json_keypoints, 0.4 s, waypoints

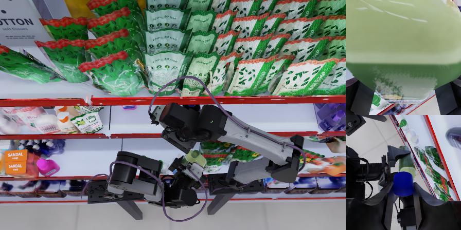R 95 -22 245, 22 35 -91, 85 -53 0, 29. L 82 -65 28, 82 -53 -21, -56 -81 -18, 83. Camera -232 28 1178, 42 -3 -91, -7 -100 0
{"right": {"points": [68.2, -64.2, 354.0, 73.6, -9.1, 244.8, 115.5, -35.4, 244.7]}, "left": {"points": [-16.9, -1.9, 52.7, 53.2, -106.5, 18.2, 110.8, -23.6, 37.0]}}

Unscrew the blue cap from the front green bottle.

{"right": {"points": [82.2, -61.4, 385.0, 114.0, 21.1, 303.2, 131.5, 11.4, 302.7]}, "left": {"points": [20.2, -58.2, 132.6, 99.5, -153.1, 123.7, 134.5, -102.3, 113.8]}}
